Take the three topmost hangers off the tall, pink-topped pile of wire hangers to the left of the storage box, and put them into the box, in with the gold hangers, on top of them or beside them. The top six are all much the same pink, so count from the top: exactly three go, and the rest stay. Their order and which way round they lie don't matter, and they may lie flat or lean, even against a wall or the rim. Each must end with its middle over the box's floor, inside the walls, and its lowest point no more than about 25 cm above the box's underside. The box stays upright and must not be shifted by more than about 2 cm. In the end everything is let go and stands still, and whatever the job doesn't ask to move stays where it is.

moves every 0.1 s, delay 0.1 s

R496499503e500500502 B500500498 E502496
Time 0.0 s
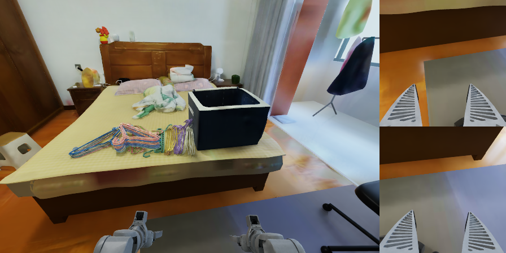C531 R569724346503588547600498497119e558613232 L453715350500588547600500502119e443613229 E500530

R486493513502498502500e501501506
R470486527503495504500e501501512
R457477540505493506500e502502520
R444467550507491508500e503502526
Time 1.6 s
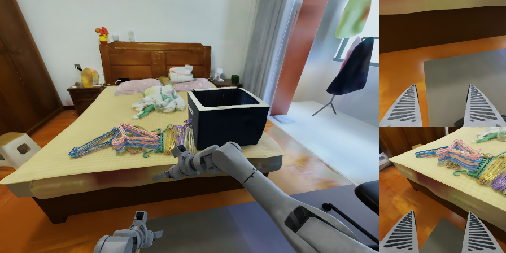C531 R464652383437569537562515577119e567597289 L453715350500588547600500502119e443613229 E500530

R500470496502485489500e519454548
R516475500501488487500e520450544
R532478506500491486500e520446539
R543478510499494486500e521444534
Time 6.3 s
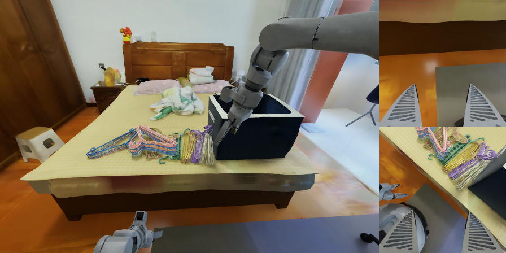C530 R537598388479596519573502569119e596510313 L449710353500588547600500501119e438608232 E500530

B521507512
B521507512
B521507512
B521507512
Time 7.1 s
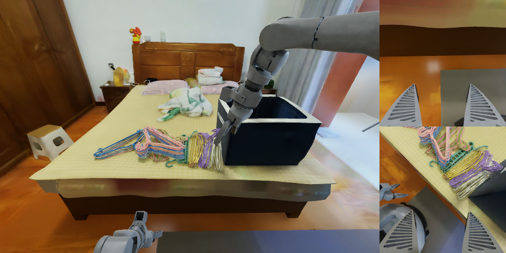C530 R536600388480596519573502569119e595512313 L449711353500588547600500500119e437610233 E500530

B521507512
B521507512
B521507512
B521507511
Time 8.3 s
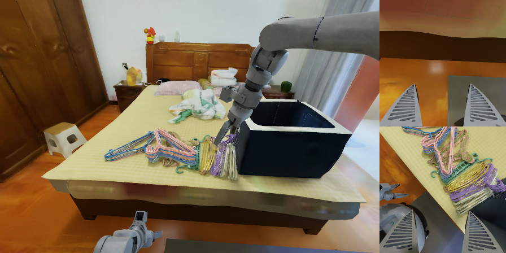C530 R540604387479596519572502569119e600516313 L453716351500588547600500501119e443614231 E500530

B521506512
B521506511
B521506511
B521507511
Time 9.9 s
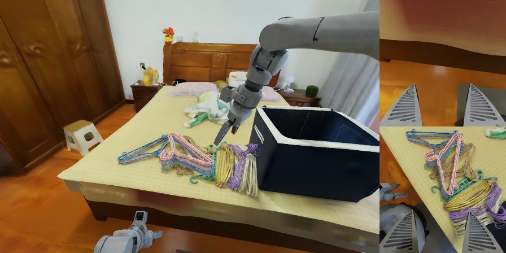C531 R531599389479596519572502569119e591510315 L444710353500588547600500501119e434608233 E500530

B522507512
B522507512
B521507511
B521507511
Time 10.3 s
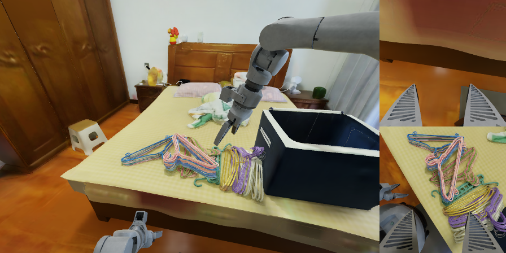C530 R535598387480596519573502568119e594510311 L447710352500588547600500500119e435608232 E500530

B521506511
B521506512
B521506512
B521507512
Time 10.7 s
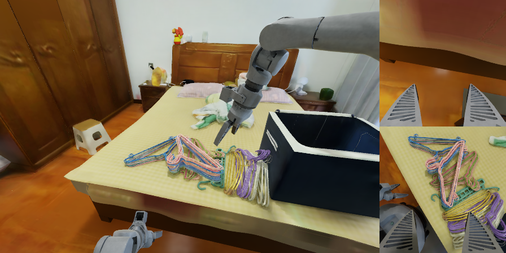C530 R536599387479596519572502569119e596511312 L449711351500588547600500501119e437609231 E500530

B521507512
B522507512
B522507512
B522506512
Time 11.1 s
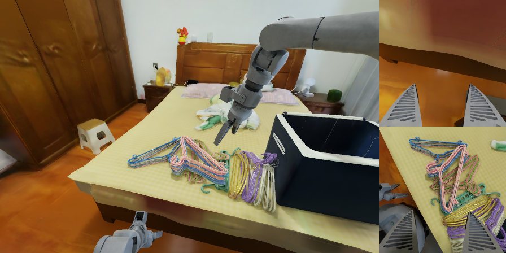C530 R538599388480596519573502569119e598511313 L451711353500588547600500500119e439609233 E500530

B522506512
B521506511
B521506511
B521507511
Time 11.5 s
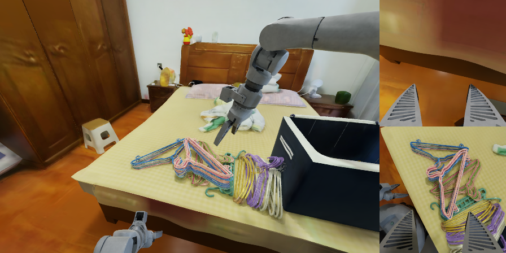C530 R537599386480596519573502569119e596511311 L449711351500588547600500500119e438609231 E500530

B521507512
B521507512
B522507512
B522506512
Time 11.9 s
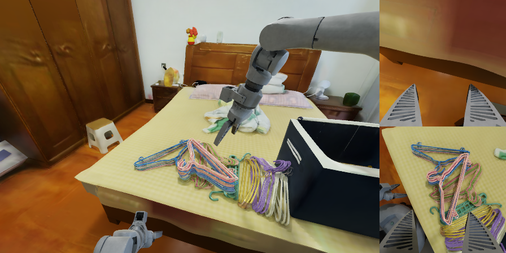C531 R537599387480596519573502568119e597511311 L450710352500588547600500500119e438609232 E500530

B522506512
B522506512
B521506512
B521507512
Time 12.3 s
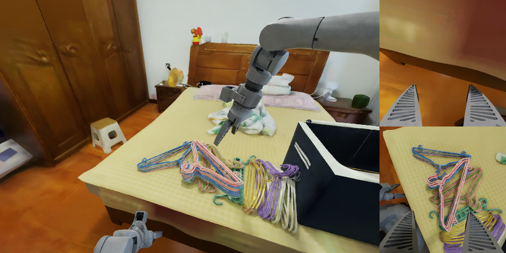C530 R536597387479596519573502569119e595509312 L448709352500588547600500501119e437607232 E500530

B521507512
B521507512
B521506512
B522506512
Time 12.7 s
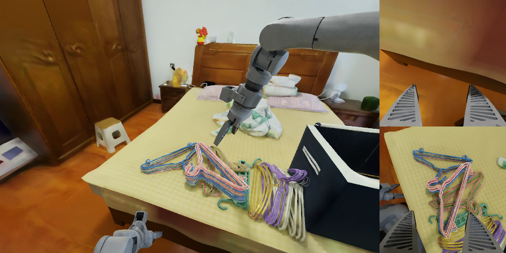C531 R535606383480596519573502569119e595518308 L448718348500588547600500500119e436616228 E500530

B517505508
B512503505
B507502502
hold
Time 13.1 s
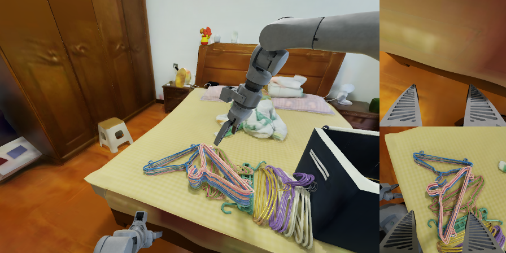C530 R538599388480596519573502568119e597511312 L451710354501588547600500500119e438609234 E500530

hold
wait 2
R498509498498500499500e494500503
R496528491493501498500e484502508
R495546486488502497500e472504513
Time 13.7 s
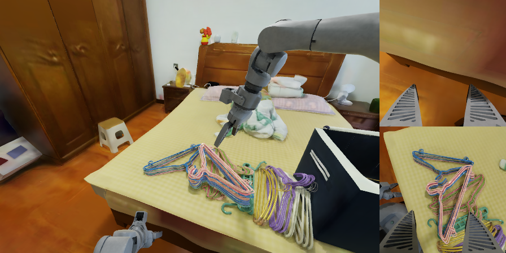C530 R539602386481597516574503568119e595511313 L451710354501588547600500500119e438609233 E500530

R498552488488503495500e464505515
R501545495491503493500e461505514
R502531503495502494500e465504511
R499517506499500496500e477502506
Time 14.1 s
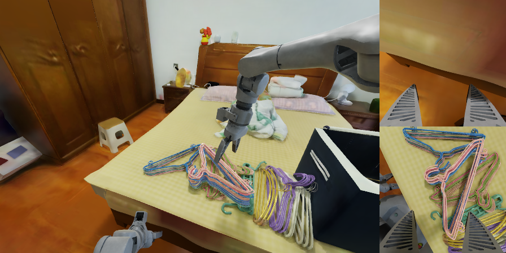C530 R542622382490599501578507562119e583512318 L451710354501588547600500500119e438609233 E500530

R497506504e489501503
R497502501
R499501500
hold
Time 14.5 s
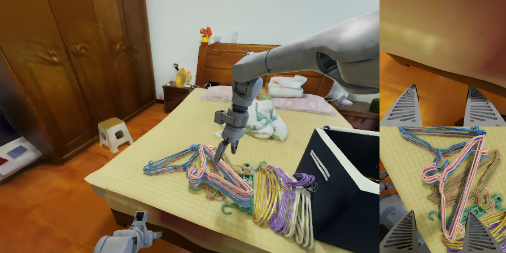C530 R541624383491600502577506563119e579513319 L451710354501588547600500500119e438609233 E500530

hold
R501509498498500499500e494504502
R505528493495500496500e483513505
R506545490494500493500e471523508
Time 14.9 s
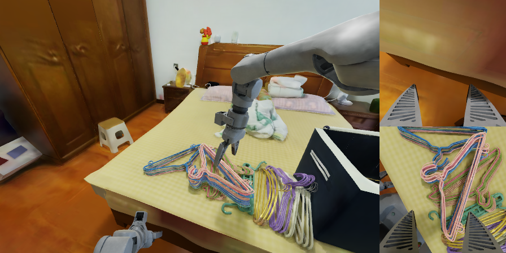C530 R543628382494600498578506562119e575516320 L451710354501588547600500500119e438609233 E500530

R501551491495497492500e463529507
R494544497497494492500e459530505
R485532501499493494500e462527502
R481519502500493497500e474518500
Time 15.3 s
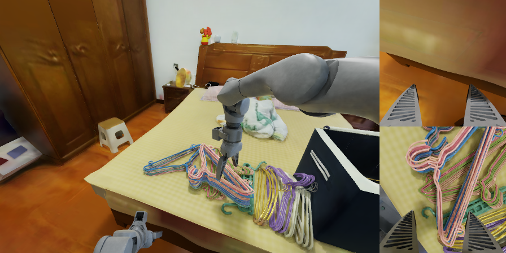C530 R545645380505600494576500565119e564524322 L451710354501588547600500500119e438609233 E500530

R488508500500496499500e489508500
R494503500
hold
hold
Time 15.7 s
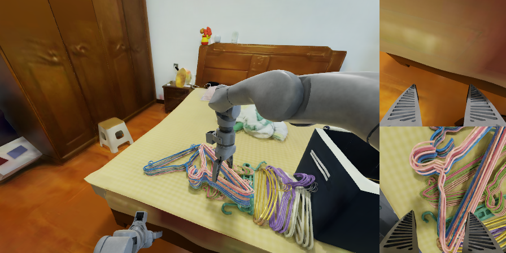C530 R542647381506600494573500568119e559528322 L451710354501588547600499500119e438609233 E500530

hold
hold
hold
hold
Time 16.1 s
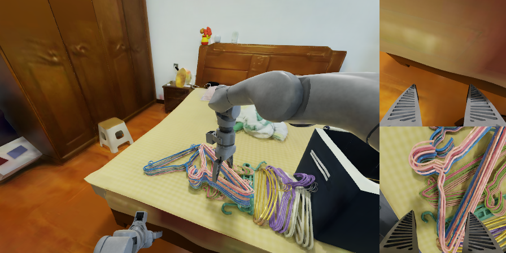C530 R542647381506600494573499568119e559528322 L451710354501588547600499500119e438609233 E500530

hold
R501503500500500500460
R501506500500500500460
R502508500500500500460
R503508501501500500466
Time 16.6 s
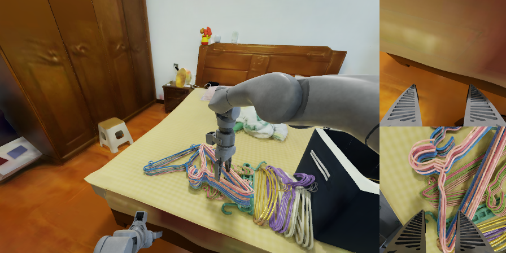C530 R542649380506600493573500568070e559529322 L451710354501588547600499500119e438609233 E500530

R503507502501500500476
R500506500e505513500
R499506501e504514500
R508507500
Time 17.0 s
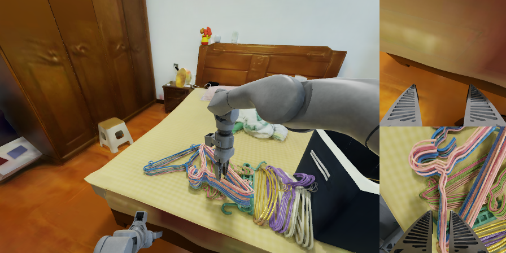C530 R541651380506600494573500568040e560532322 L451710354501588547600499500119e438609233 E500530

R506505500
R505504501
R503504501
R503504501
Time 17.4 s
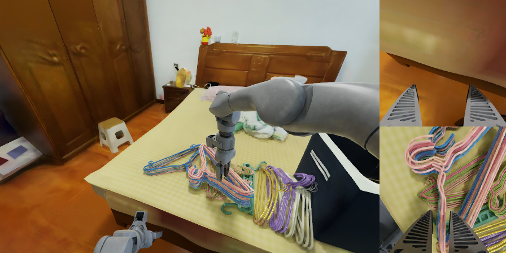C530 R543653380506600494574500568040e560534322 L451710354501588547600500500119e438609233 E500530

R502504501
R502503502
R503503502
R502503501
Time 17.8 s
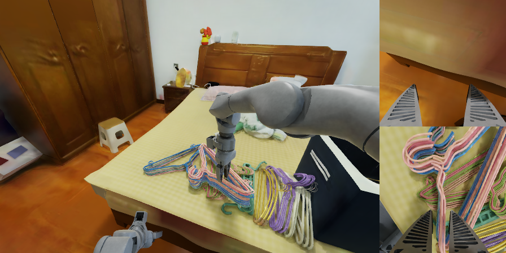C530 R543654380506600494574500568040e560536322 L451710354501588547600500500119e438609233 E500530

R502503502
R502504501
R502504501
R502503501
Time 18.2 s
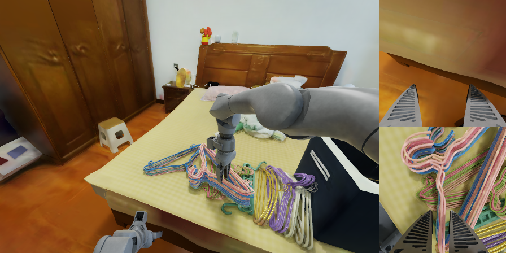C530 R543655380506600494574500568040e560536322 L451710354501588547600500500119e438609233 E500530

R502503502
R502504501
R502502502
R501501502
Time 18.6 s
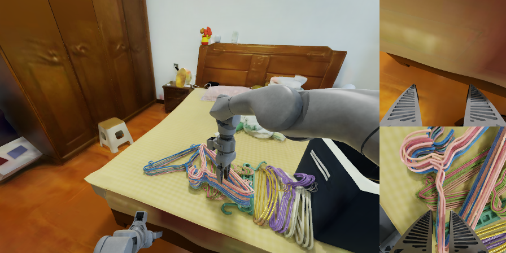C530 R543656380506600494574500568040e560537322 L451710354501588547600500500119e438609233 E500530

R501501502
hold
R502500501
hold
hold
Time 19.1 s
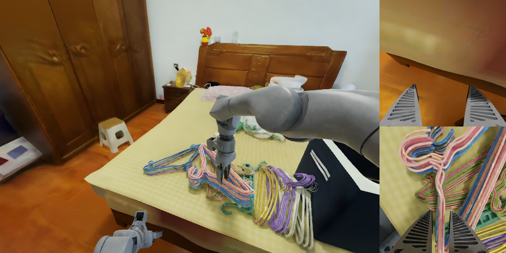C530 R543656380506600494573499568040e560537322 L451710354501588547600500500119e438609233 E500530

hold
hold
hold
hold
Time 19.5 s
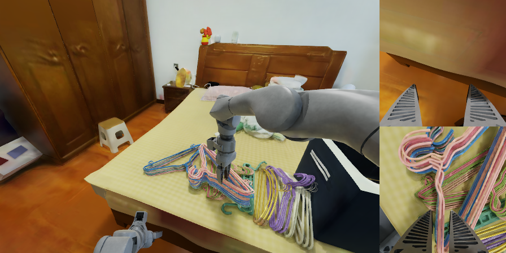C530 R544656381506600494573499568040e560537322 L451710354501588547600500500119e438609233 E500530

hold
R500500500500501500460
R499500500500501500460
R500500500500500500481
R500501498
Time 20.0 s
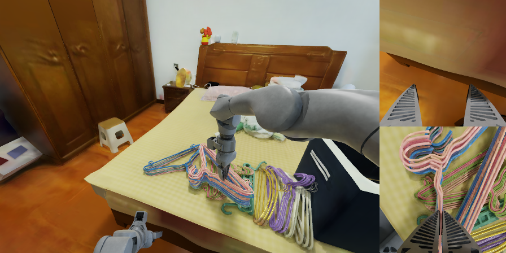C530 R544656381506600495574499568004e560537322 L451710354501588547600500500119e438609233 E500530

R499501498
hold
R499495499
R499489500
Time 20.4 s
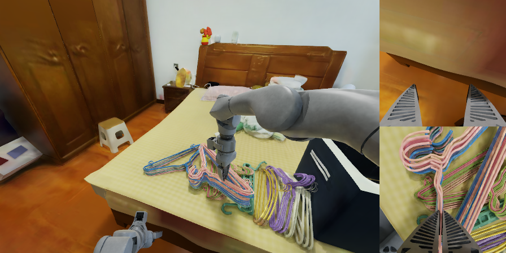C530 R544656380506600494573499568004e560536322 L451710354501588547600500500119e438609233 E500530

R500484502
R499482503
R499488502
R499488502
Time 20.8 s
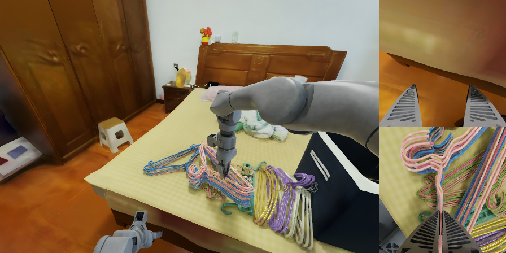C530 R544651381507600494573499568004e561533322 L451710354501588547600500500119e438609233 E500530

R498485502
R498483502
R499483503
R499488502
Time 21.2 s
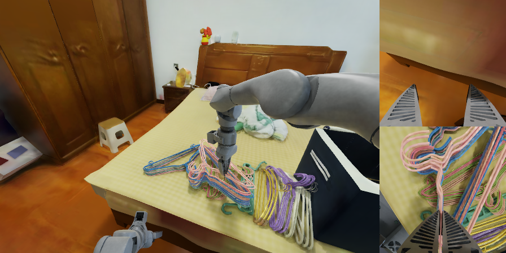C530 R543646381506600494574500568004e561529322 L451710354501588547600500500119e438609233 E500530

R501493502
R501497502
R501498502
R501498502
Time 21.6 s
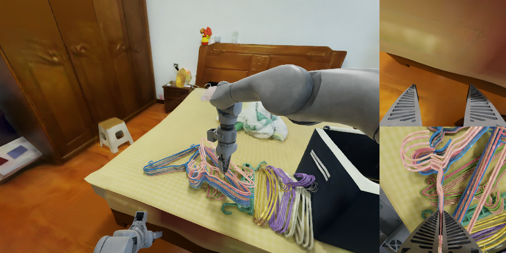C530 R543644381506600494574500568004e561528322 L451710354501588547600500500119e438609233 E500530

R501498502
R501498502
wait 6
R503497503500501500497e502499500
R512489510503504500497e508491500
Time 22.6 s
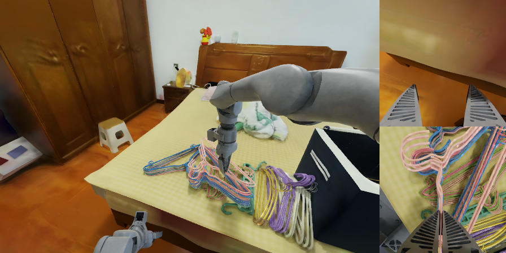C530 R544643382506600494574499567004e562526322 L451710354501588547600500500119e438609233 E500530

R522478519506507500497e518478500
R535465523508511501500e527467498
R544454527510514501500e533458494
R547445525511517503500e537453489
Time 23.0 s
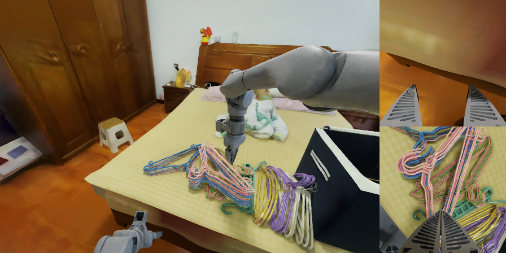C530 R555631391506600504583493556000e568518322 L451710354501588547600500500119e438609233 E500530

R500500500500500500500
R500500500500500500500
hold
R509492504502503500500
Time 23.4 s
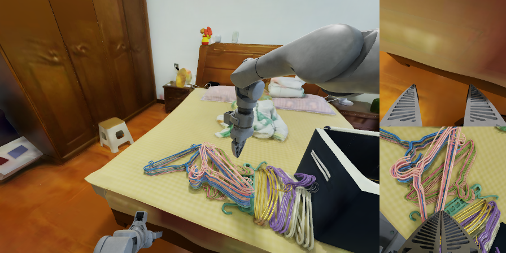C530 R559627393506600507585491552000e572513321 L451710353501588547600500500119e438609233 E500530

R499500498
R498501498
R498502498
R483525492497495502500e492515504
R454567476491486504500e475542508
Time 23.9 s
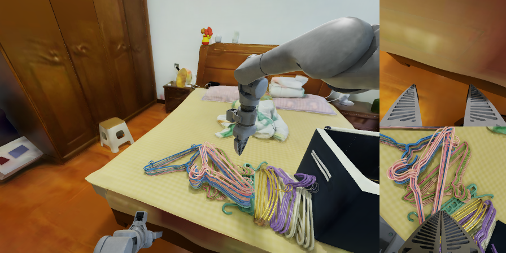C530 R558628393505600507585493552000e571514321 L451710354501588547600500500119e438609233 E500530

R447577469489483504500e468551508
R468547478493489502500e480531504
R492515494499496500500
R502503501
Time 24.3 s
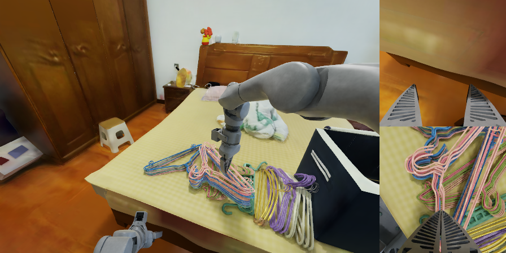C530 R545647384500600498576501564000e565525322 L451710354501588547600499500119e438609233 E500530

hold
hold
R498500501
hold
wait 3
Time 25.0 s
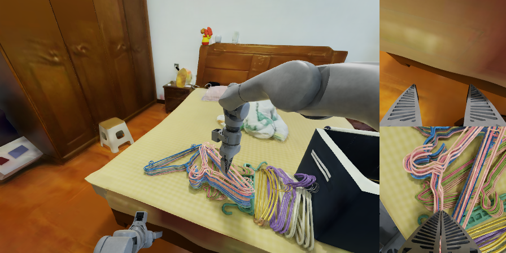C530 R545647385501600498576501565000e565525322 L451710354501588547600499500119e438609233 E500530

hold
R500504500500500499518
R500507500500500499518
R501510499499500499514
R502509499e501517500
R505509499e503515500
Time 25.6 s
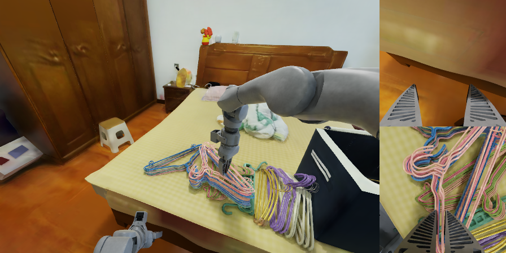C530 R543649385500600498576501565017e564527323 L451710354501588547600499500119e438609233 E500530

R506508498
R506507498
R504506499
R504506499
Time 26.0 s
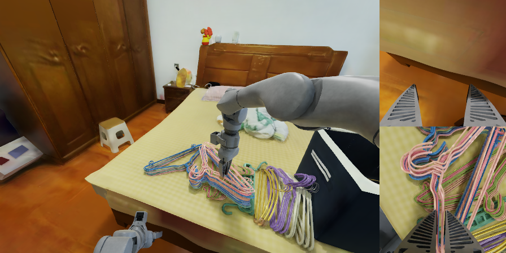C530 R544652385501600498576501565017e564531322 L451710354501588547600499500119e438609233 E500530

R503505499
R503505499
R503504500
R502504500
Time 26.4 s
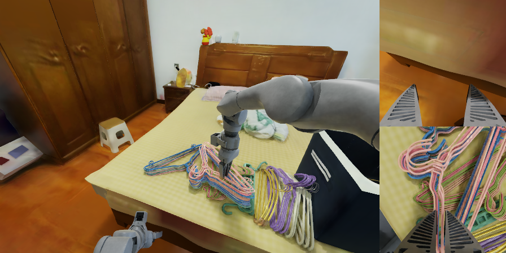C530 R545654384501600497576501564017e564532322 L451710354501588547600499500119e438609233 E500530

R502504501
R502504501
R502504500
R502503500
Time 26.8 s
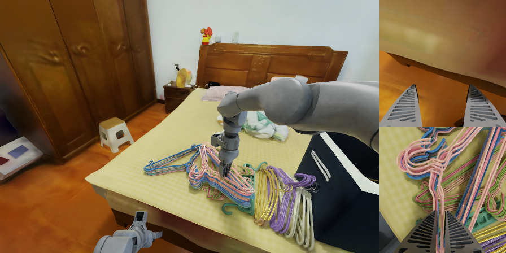C530 R545655384501600497577501564017e564533322 L451710354501588547600499500119e438609233 E500530

R502503500
R502504500
R503504500
R503504500
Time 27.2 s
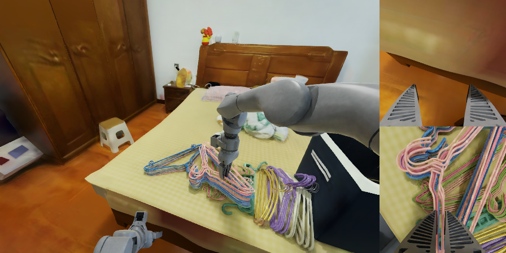C530 R544656384501600497577501564017e564534322 L451710354501588547600499500119e438609233 E500530

R503504501
R503504500
R502502500
R503501500
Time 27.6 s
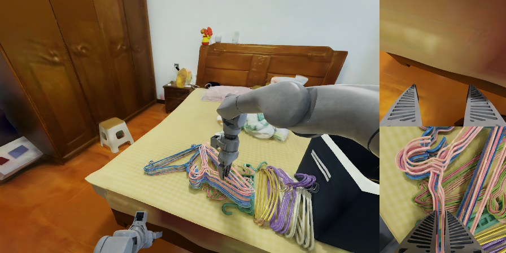C530 R545657384501600497577501564017e564535322 L451710354501588547600499500119e438609233 E500530

R503502500
R503502500
R502501500
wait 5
R500500500500501500483
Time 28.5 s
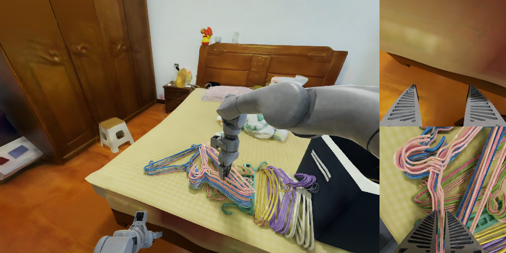C530 R545657384501600498576501565017e564535322 L451710354501588547600499500119e438609233 E500530

R500500499500501500483
hold
hold
hold
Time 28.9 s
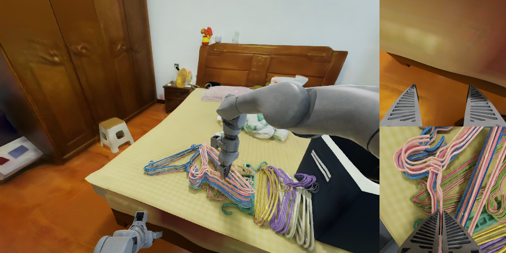C530 R545657385502600498576500564004e564535322 L451710354501588547600499500119e438609233 E500530

R500494499
R500488499
R499484502
R498483503
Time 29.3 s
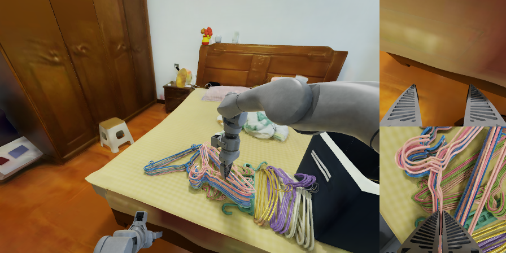C530 R546654384502600497577500564004e565532322 L451710354501588547600499500119e438609233 E500530

R498488502
R497488502
R497486501
R498483502
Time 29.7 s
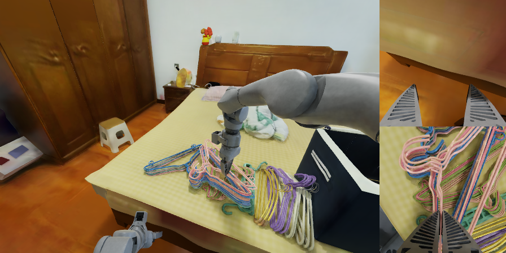C530 R546650384502600497577500564004e565529322 L451710354501588547600499500119e438609233 E500530

R498483502
R498488502
R498494501
R498498501
